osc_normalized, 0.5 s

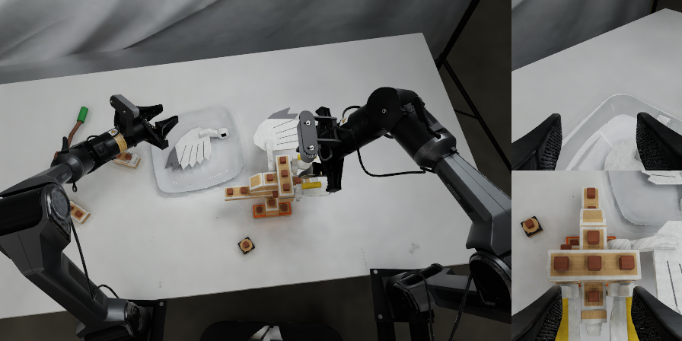R 258 -108 218, 7 53 -84, 100 -6 4, 49. L 473 198 127, 62 -70 -35, -73 -68 6, 51. Camera -20 -13 840, 40 1 -92, -11 -99 -6

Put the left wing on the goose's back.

[0.000, 0.000, 0.000, 0.000, 0.000, 0.000, -0.01, -0.085, -0.084, -0.175, 0.001, 0.022, -0.338, 0.01]
